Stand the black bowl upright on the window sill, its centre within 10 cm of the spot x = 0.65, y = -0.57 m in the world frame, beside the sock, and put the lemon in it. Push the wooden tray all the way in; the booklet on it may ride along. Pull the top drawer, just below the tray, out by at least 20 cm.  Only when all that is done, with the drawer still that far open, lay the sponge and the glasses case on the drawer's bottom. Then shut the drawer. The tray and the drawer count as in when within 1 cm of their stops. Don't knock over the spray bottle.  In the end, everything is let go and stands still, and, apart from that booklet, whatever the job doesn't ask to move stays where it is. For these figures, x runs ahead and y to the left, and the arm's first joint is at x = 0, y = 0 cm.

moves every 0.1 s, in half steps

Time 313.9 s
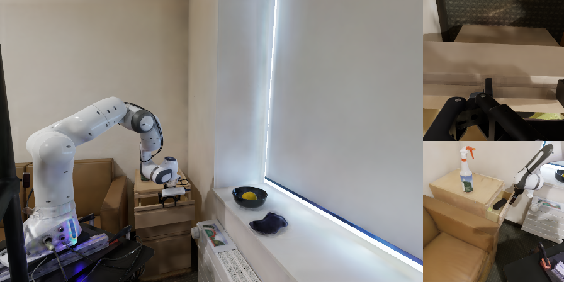C508 R432657575492597524406500466073e411511488

R474520604513506505500
R474520609511506504500
R474518609511506504500
R481518588509504505500
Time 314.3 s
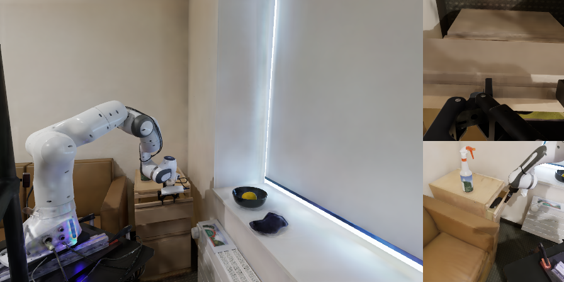C508 R429657584490596528406500466073e410515490

R484518583507504504500
R485520576505506503500
R486520570503506502500
R486520566503506502500
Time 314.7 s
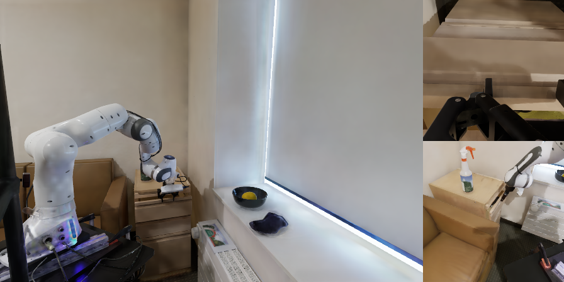C508 R426657593489595529406500466073e407519493

R489520560
R491520552
R495520543
R497520537
